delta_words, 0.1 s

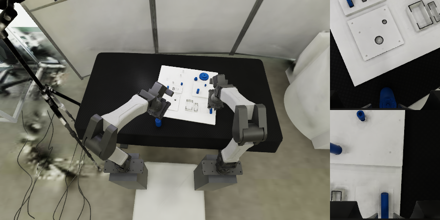R 264 914 492, 5 94 34, 99 0 -13, 25. L -48 865 423, 24 92 31, 83 -3 -56, 44. Camera 955, -1 88 47, 100 1 0

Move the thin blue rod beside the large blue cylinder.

R down 14 away 6 tipleft 1 open 1 L right 3 up 26 away 8 tipnear 4 ccw 7 tipright 14 open 1
